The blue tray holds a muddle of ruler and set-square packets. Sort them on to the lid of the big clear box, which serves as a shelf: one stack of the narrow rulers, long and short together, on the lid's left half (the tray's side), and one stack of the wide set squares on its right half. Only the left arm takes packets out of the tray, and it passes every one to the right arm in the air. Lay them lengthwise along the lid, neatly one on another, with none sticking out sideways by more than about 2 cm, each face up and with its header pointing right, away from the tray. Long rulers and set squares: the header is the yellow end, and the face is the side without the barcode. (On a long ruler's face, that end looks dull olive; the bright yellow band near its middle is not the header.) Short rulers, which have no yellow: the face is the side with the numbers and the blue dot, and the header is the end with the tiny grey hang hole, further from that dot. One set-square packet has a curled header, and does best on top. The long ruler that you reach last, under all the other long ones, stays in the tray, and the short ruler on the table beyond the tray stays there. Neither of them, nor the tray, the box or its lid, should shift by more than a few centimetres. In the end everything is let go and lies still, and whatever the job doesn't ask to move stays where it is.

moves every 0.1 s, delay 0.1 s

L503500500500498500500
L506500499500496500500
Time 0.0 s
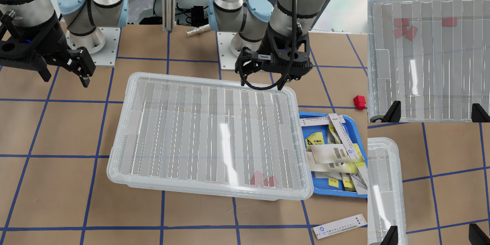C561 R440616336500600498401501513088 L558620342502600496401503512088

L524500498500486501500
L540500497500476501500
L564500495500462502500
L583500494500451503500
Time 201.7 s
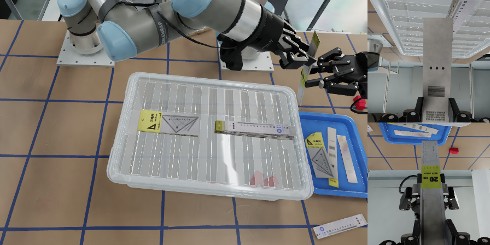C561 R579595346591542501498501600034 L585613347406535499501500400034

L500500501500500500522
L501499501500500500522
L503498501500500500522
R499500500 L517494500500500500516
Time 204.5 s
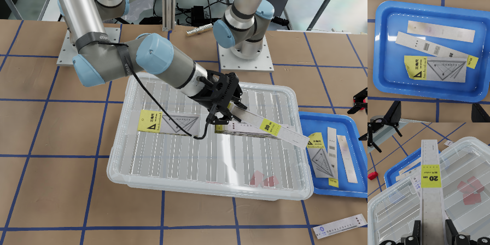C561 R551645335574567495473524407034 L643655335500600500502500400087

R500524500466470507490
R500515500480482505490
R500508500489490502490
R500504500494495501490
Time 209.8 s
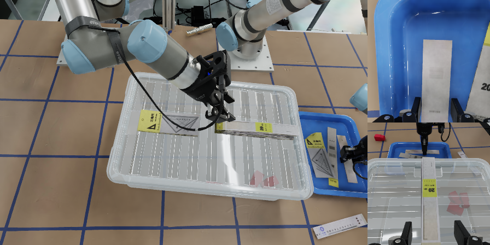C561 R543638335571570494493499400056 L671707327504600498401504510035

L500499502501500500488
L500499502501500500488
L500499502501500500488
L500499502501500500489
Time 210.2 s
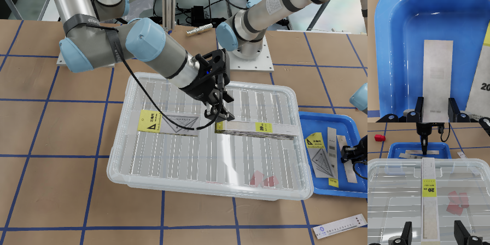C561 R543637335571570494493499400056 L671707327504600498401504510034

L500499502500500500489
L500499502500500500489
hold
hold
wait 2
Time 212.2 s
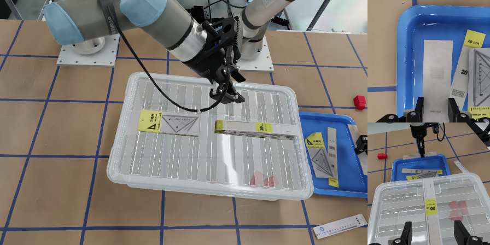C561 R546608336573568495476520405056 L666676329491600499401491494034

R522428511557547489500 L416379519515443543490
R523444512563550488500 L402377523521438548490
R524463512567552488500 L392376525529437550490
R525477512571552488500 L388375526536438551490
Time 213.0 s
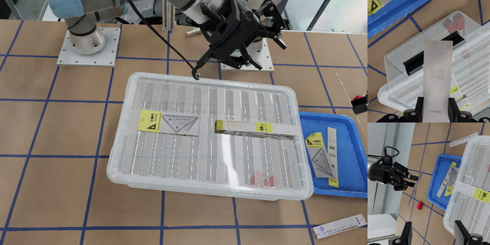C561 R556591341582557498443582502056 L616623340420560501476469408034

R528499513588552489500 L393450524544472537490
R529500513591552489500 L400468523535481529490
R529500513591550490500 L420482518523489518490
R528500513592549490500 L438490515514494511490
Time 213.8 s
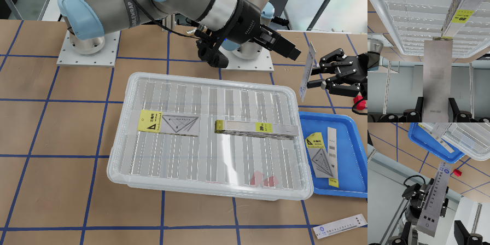C561 R566591346589545501487523596056 L585613347406534499501501400034

R510501505534515497500 L496497502
R506501503520509498500 L498498501
R503501502510504499500 L499498501
R502501501505502499500
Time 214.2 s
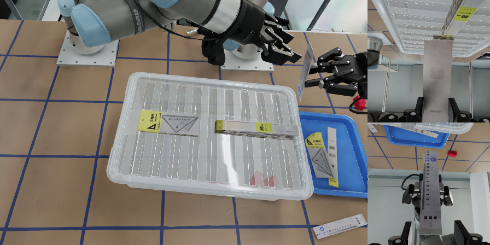C561 R568591346591542502497502600056 L584613347406533499501501400034

hold
hold
hold
hold
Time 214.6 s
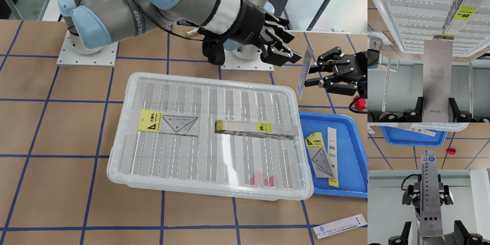C561 R568591346591542502498500600056 L584613347406533499501502400034

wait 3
R502502500
R505505499500499501500
R512510499
R518514498500498501500
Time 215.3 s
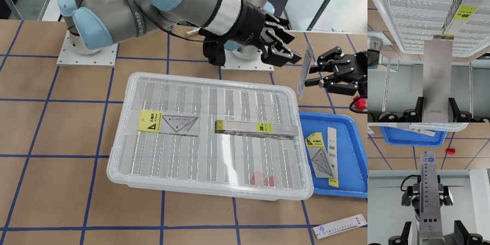C561 R570592346591542503497500600056 L585613347406534499501501400034

R524516499
R527516499
R525514500
R522511500
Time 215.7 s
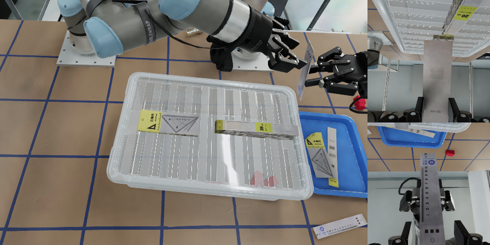C561 R575596346590543504496500600056 L585613347406534499501501400034

R515507500
R510504500
R506501500500499500466
R504500499500500500466
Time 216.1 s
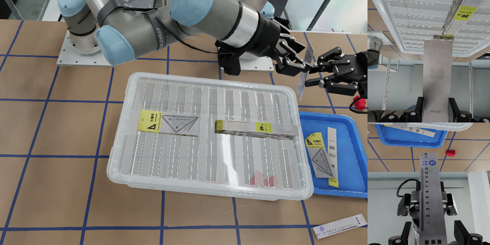C561 R579598347590543504495500600056 L585613347406534499501501400034

R502499499500500500466
hold
R499500500500500500476
R499500500500500500489
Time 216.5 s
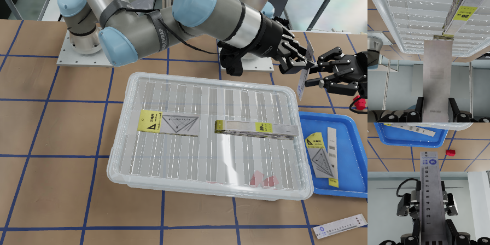C561 R579598346590543504495500600034 L585613347406534499501501400034

R499500500500500500489
R499500500500500500466 L499500500500500500522
R499500500500500500466 L499500500500500500523
R499500500500500500466 L501499500500500500523
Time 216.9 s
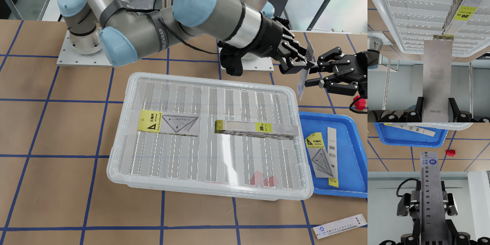C561 R579598346590543504495500600034 L585613347406534499501501400034

L503498500500500500522
R498499500 L518494500500500500516
R498499500 L532489499
R490500496 L559486494500500497500
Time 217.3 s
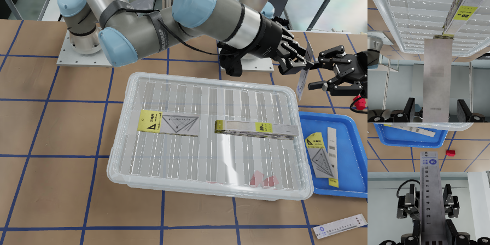C561 R579598346590543505495500600034 L588612347406534499501502400056

R483503492 L581484490500500495500
R472509486496498500490 L592492484500500485531
R463515482492496500490 L597501481500500476531
R456524479480491501490 L595525478500500464531
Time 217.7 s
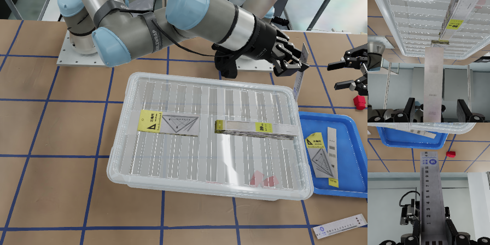C561 R574599344590543505494501600034 L605609344408540499501501400056

R452531477469486502490 L594546476500500455531
R450537477455479504490 L591565475500500449520
R450542477443472505490 L589577474500499446506
R459545481434466506490 L573583478500499444500
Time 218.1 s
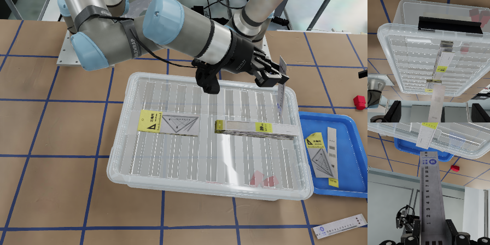C561 R562607339589546504481529594034 L627622339429571501501501400087

R468547485428462507490 L559585483500499443500
R479548491424458508490 L540583488500499444500
R487550494422455509490 L526580493499499446500
R493551497420451509490 L515562496499499455500
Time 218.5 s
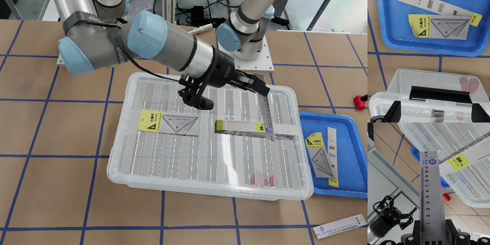C561 R555618335585553502453574548034 L641645335474597501501502400087

R496552498419449510490 L509545498499499464500
R499554499419446511490 L505526499499499476500
R500556500419443512490 L503514499499499486500
R500556500419441512490 L501506500499499492500
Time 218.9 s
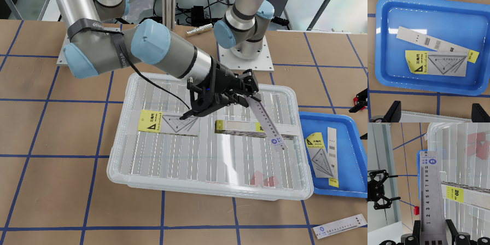C561 R554627335581559499442580489034 L642654335497600501502501400087

R500557500419438513490 L501502500499500496500
R501555500422438513490
R501553500425438514490
R501547500433444513490
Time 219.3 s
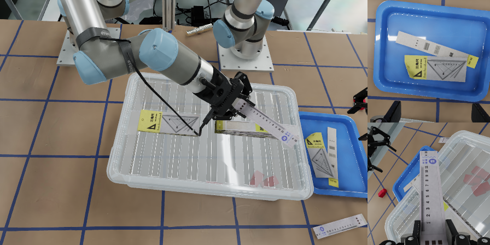C561 R554639335575566497457545422034 L642654335500600500502500400087

R501541500442450512490
R501531500456461509490
R501522500470473507490
R501514500483484504490
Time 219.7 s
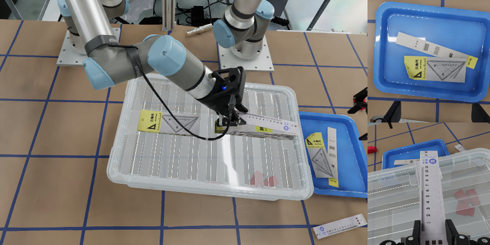C561 R554646335571570495485508401034 L642654335500600500502500400087

R501509500491491502490
R501506500496495501490
R501504501498498501490
R501504501
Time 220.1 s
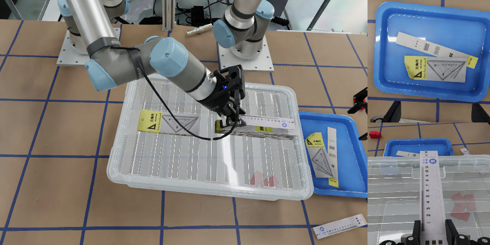C561 R554648335570571495492500400034 L642654335500600500502500400087

R501503501
R501502500
hold
hold
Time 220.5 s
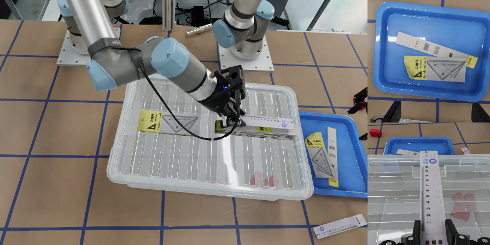C561 R554649335570571495493500400034 L642654335500600500502500400087

hold
hold
hold
hold
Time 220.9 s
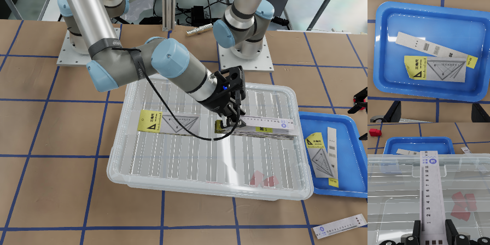C561 R554649335570571495492500400034 L642654335500600500501500400087

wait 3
R500501500 L500502498500504500500
R500503500 L500503496500508500500
R500506500 L501517490500525499500
R500510501 L502529485499542499500
R500513501 L503548480499559498500
R500515501 L503564478499571498500
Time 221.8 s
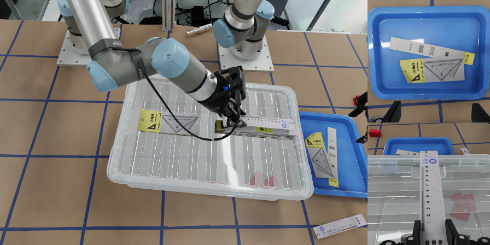C561 R554650335570571494492500400034 L643661331501600499472499404087

R500514501 L503574477499578497500
R500512501 L503581476499582496500
R500509501 L503584480499583496500
R499507501 L502585485499583495500
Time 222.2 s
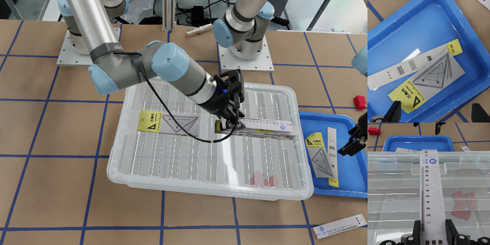C561 R554652335570571494492500400034 L644677326502600497423500436087

R499505501501499500522 L501580490500571496500
R499505501501499500522 L500575495500559496500
R500504500501499500522 L499557498500540497500
R499504500501500500522 L499540500500525498500
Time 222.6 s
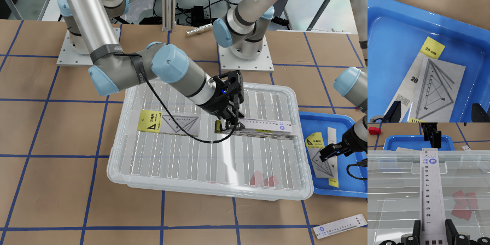C561 R554653335570571495493500400035 L644696324503600495401503488087

R500503500500500500521 L499524500500514499500
R500502500500500500507 L499513500500507500500
L499507500500503500500
L499504500
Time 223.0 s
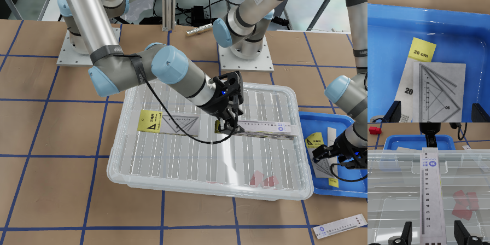C561 R554653335570571495493500400056 L644701324504600495400504499087

L499502500
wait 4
R500498500 L500502501
R500496500 L500504501
R500488500 L500509500
R499481500 L500513500
